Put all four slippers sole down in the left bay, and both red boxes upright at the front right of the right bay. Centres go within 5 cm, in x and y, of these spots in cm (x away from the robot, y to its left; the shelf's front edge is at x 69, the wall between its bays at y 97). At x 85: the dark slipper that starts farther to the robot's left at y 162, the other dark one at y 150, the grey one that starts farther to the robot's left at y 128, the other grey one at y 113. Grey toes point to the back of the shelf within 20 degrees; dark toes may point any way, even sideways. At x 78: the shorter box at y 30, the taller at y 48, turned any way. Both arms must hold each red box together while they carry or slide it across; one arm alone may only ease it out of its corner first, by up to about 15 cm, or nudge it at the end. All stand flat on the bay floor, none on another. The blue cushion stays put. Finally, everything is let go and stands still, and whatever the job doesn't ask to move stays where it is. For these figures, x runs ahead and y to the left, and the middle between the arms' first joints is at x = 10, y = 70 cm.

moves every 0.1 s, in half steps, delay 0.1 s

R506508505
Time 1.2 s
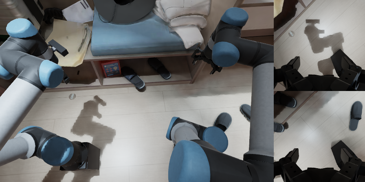C563 R579660366500600501579501439085 L407660354502600500577499437085

R520532518498502500500
R543570534496504502500
R566610547494508503500
R584642547491510505500
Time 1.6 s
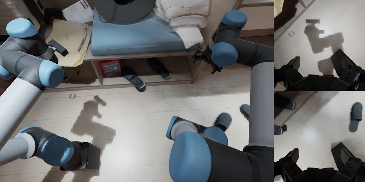C563 R586670371499600500578501437085 L407660354502600500577499437085

R595670536491510505500
R599688516489512505500
R593698493489512507500
R583698470489514507500
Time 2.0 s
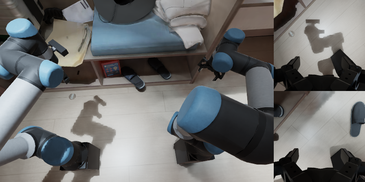C563 R604702376496600495573499431085 L407660354502600500577499437085

R567692450491512509500
R551676435491512509500
R531654427493510509500
R515628425493510507500
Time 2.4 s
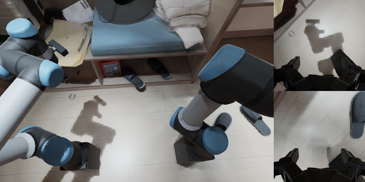C563 R615735366490599490567499426085 L407660354502600500577499437085

R503600432495510508500
R496572443495508506500
R494542463498504504500
R494520481
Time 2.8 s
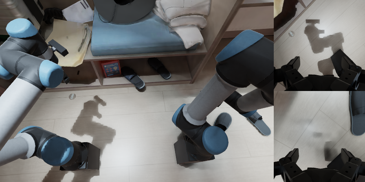C563 R615749356487599489563500423085 L407660354502600500577499437085

R497506494
R496502496
R496502496
R496502496
R496502496
R496502498
R498500498
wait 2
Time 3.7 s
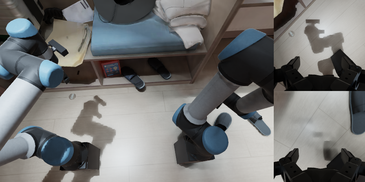C563 R615750355486598489564500423085 L407660354502600500577499437085

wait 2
R508504501
R528518499504498500500
R559536496508496499500
R590554489513494495500
R609568477515492491500
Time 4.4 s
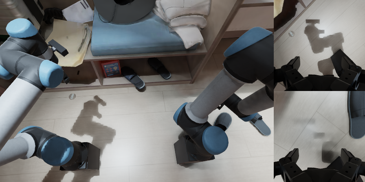C563 R624755355487599492565502424085 L407660354502600500577499436085

R620576462517490490500
R620580446515490487500
R613580433514490485500
R600576426512490485500
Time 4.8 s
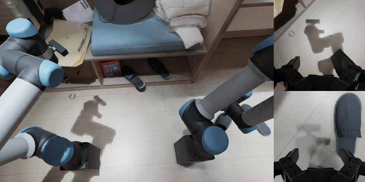C563 R646769346496600502570504429085 L407660354502600500577499436085

R582566424510490485500
R563554430505490486500
R544542442503492488500
R526526464501496494500
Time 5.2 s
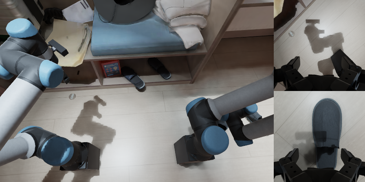C563 R658780333505600506575501433085 L407660354502600500577499436085

R512512485
R504504496
R500502500
hold
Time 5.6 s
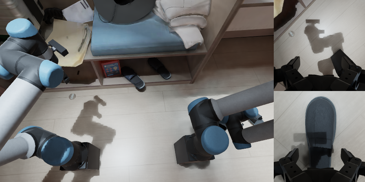C563 R660781331505600506575500434085 L407660354502600500577499436085

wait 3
L502502502
L507508513
L515518528504498502500
L524530541506496503500
L535540552508496505500
L542550562508496505500
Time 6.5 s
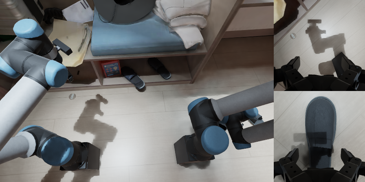C563 R660781331505600506575500434085 L411664361500600504578502438085

L553560572510494505500
L561568574512492505500
L569576575514492505500
L575584574516492506500
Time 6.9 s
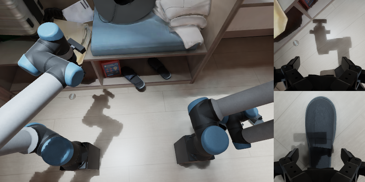C563 R660781331505600506575500434085 L421675374497599511581509442085

L581590570518492504500
L588596563518490502500
L593600555520490500500
L594604548520488498500
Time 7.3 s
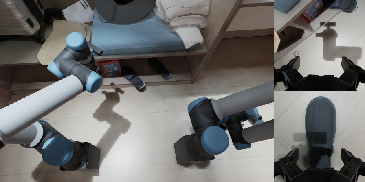C563 R660781331505600506575500434085 L437692386495597522584516448085

L595604538522488496500
L592602525520488496500
L591600515521488494500
L586598505521488492500
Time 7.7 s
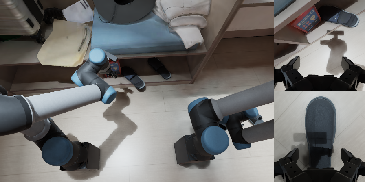C563 R660781331505600506575500434085 L454710392495594535588521457085

L579594496521488490500
L572586485521490488500
L564580478519490486500
L559572474519490486500
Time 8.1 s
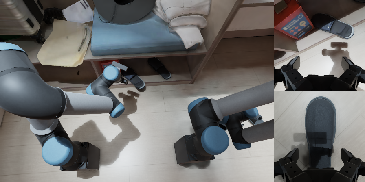C563 R660781331505600506575500434085 L468726390500588548592519466085

L549566469518490484500
L542558466518490484500
L534550465516492483500
L529542467514492485500
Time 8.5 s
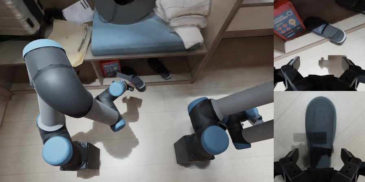C563 R660781331505600506575500434085 L477737385505582557596512474085

L523534468512494485500
L517528470510494485500
L513522471509494487500
L509518475507496489500
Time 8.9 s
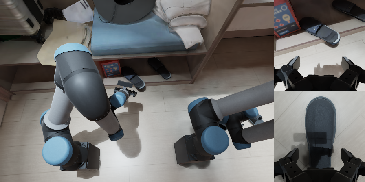C563 R660781331505600506575500434085 L481742379511577563597504478085

L506514480505496490500
L503510486503498492500
L501506492
L498502496
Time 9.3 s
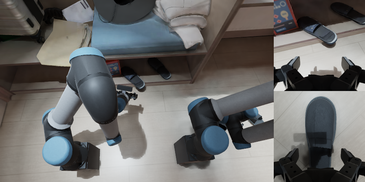C563 R660781331505600506575500434085 L482744377514575565598500480085

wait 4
L504504500
L513510507500498500500
L529520515500494500500
L546528525498492500500
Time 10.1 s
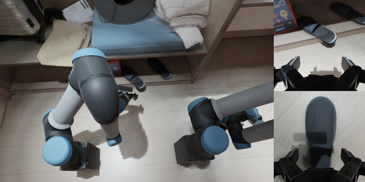C563 R660781331505600506575500434085 L484745378513575565598500481085

L561538532498488500500
L576546542498486500500
L586552547498484502500
L595556554498484502500
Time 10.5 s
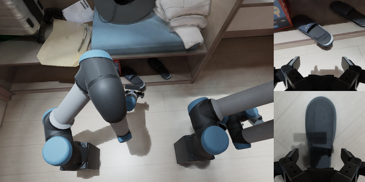C563 R660781331505600506575500434085 L496753384507575565599500489085

L603558558498482502500
L608562563498480500500
L610560565498478500500
L612560567498476500500
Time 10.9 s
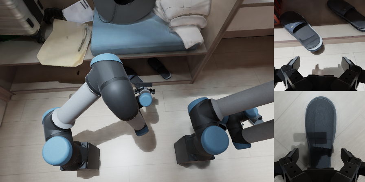C563 R660781331505600506575500434085 L516764395499576564600500501085

L612556569500476500500
L610552569500476500500
L604548569500476502500
L600544568502474502500
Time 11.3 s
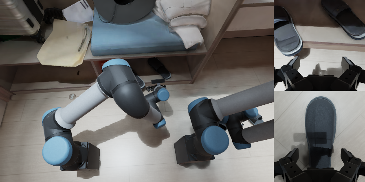C563 R660781331505600506575500434085 L537773407489577563599501516085

L592538565502474502500
L584532563504476500500
L576526560504478500500
L567524555504478500500
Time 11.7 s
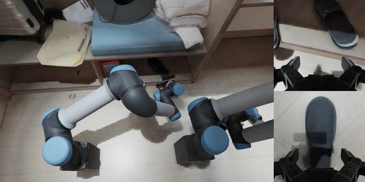C563 R660781331505600506575500434085 L553779419479575562595501531085

L557518550504478502500
L548512545504480502500
L538508542504482502500
L530506537504484500500
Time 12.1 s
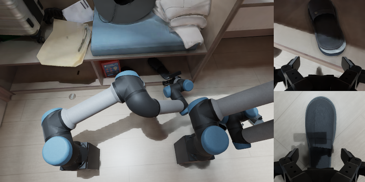C563 R660781331505600506575500434085 L563781427470573561590501543085

L523504530504484500500
L518502526506486501500
L512500521504488502500
L506500517504492502500
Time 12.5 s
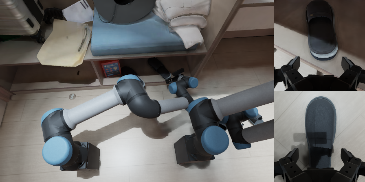C563 R660781331505600506575500434085 L567781432464571560586500551085

L503500512502494500500
L499502508
L499502506
L498504502
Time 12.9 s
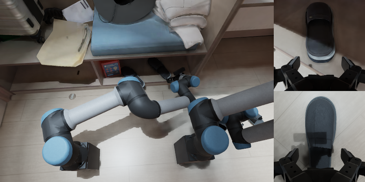C563 R660781331505600506575500434085 L568781433463571560585500553085

L498504502
L498502502
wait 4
L495510506500498500500
L493520513500496500500
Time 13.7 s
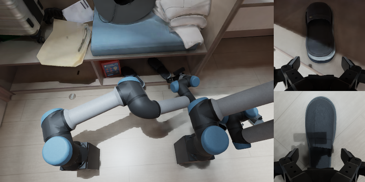C563 R660781331505600506575500434085 L568781433462571560585500553085

L490528517
L490528517500496500500
L490528515500494500500
L490526517500494500500
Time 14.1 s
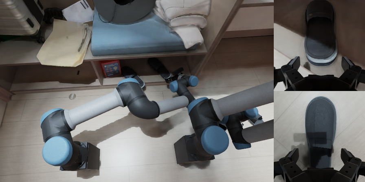C563 R660781331505600506575500434085 L566786436461571559583500556085

L495518512
L490508515
L486502519
L481502526
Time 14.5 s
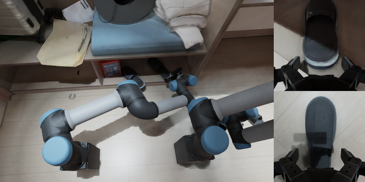C563 R660781331505600506575500434085 L564788439460571558582500557085

L481502526
L483502524
L483502524
L483502524
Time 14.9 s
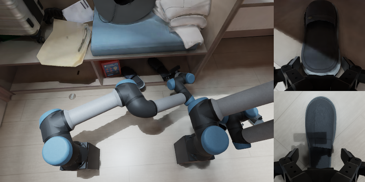C563 R660781331505600506575500434085 L561789444460571558582500557085

L481502526
L481500526
L483500524
L490496515500500500460
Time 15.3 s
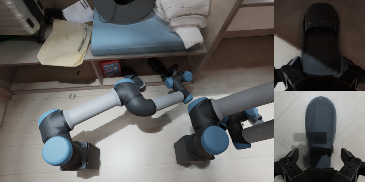C563 R660781331505600506575500434085 L557789448460571558582500557085

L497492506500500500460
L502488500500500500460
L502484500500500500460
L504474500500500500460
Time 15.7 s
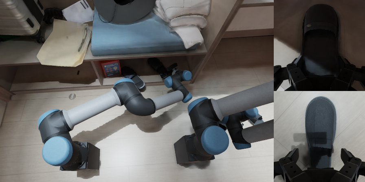C563 R660781331505600506575500434085 L557789449459571558582501557071

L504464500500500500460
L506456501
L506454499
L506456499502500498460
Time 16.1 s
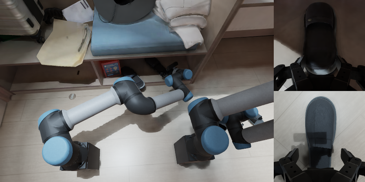C563 R660781331505600506575500434085 L557783449459571557582501557052

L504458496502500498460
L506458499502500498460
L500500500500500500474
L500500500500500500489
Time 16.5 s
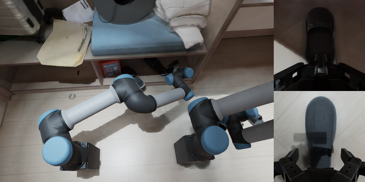C563 R660781331505600506575500434085 L557779448459571558582500557002

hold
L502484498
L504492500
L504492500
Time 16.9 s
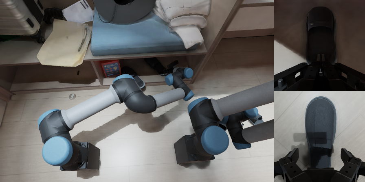C563 R660781331505600506575500434085 L556780448459571558582501557001

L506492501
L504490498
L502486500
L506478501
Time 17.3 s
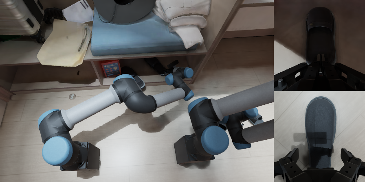C563 R660781331505600506575500434085 L557779448459571558582501557001

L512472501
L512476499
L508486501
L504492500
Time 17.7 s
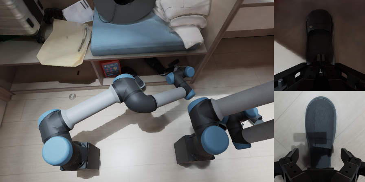C563 R660781331505600506575500434085 L558776448459571558582501557001

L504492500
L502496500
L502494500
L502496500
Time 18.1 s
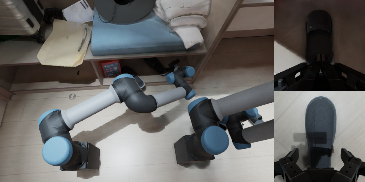C563 R660781331505600506575500434085 L558776448459571558582500557001

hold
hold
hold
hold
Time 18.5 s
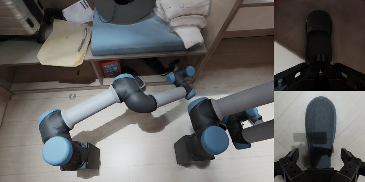C563 R660781331505600506575500434085 L558775448459571558582500557001

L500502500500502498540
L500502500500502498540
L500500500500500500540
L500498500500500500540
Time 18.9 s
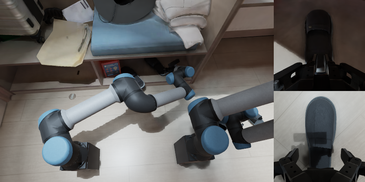C563 R660781331505600506575500434085 L558775448460571558582500557029

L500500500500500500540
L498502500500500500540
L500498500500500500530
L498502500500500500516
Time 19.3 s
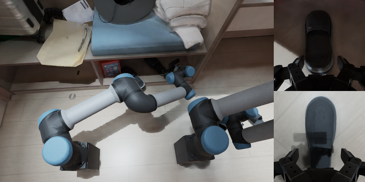C563 R660781331505600506575500434085 L558775448460571558582500557081

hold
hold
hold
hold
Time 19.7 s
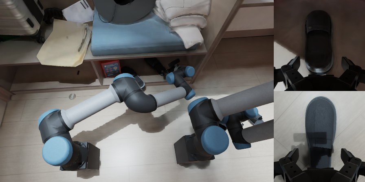C563 R660781331505600506575500434085 L558775448460571558582500557085

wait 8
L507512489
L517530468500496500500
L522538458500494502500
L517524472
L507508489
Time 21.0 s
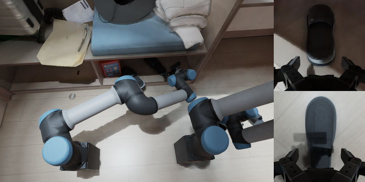C563 R660781331505600506575500434085 L561780443458571557581500559085

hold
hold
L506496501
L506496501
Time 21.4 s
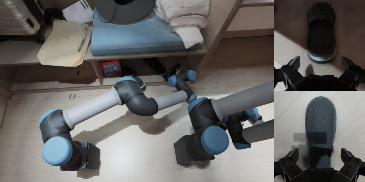C563 R660781331505600506575500434085 L561781443458571557581501559085

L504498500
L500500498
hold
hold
